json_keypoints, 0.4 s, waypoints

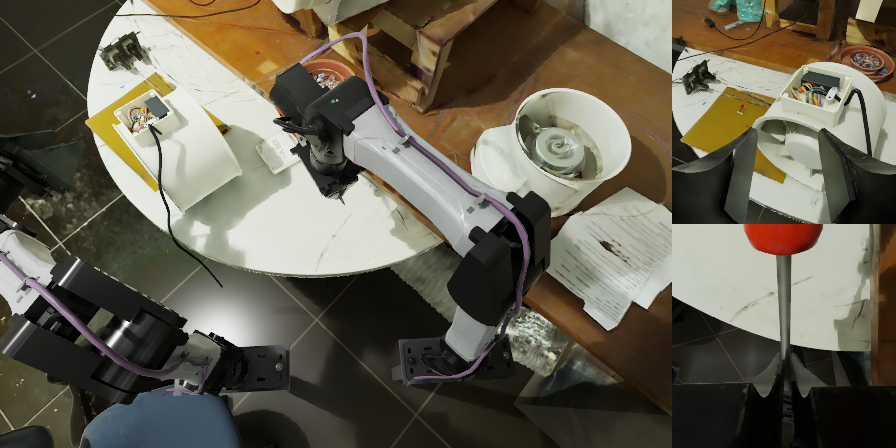R 278 7 172, 24 7 -97, 49 -87 6, 5. L 326 424 282, 91 -41 -1, -41 -91 2, 50. Camera -44 24 798, 38 -2 -92, -5 -100 0
{"right": {"points": [249.0, -1.8, 287.6, 271.9, 17.9, 170.8, 284.1, -3.9, 172.2]}, "left": {"points": [216.1, 473.3, 282.6, 311.4, 392.3, 282.3, 340.0, 456.4, 281.0]}}

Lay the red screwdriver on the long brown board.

{"right": {"points": [250.1, -31.3, 192.0, 243.4, -23.3, 72.1, 254.1, -40.2, 72.0]}, "left": {"points": [216.0, 473.2, 282.4, 311.4, 392.5, 282.2, 339.8, 456.1, 280.9]}}
